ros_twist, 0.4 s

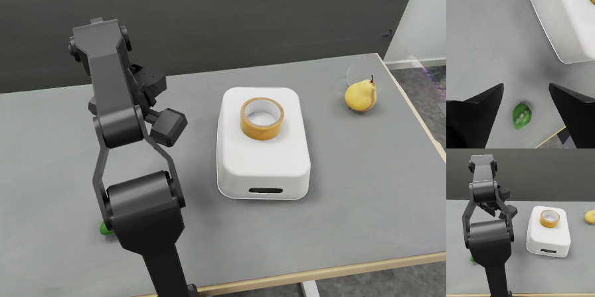R 356 -89 160, 7 -20 -98, -85 -52 5, 63. Camera -116 0 709, 53 -29 -79, -49 -87 -1

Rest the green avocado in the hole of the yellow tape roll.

twist: {linear: {x: -0.095, y: 0.205, z: -0.085}, angular: {x: -0.18, y: -0.04, z: -0.30}}
gripper: {position: 0.082}
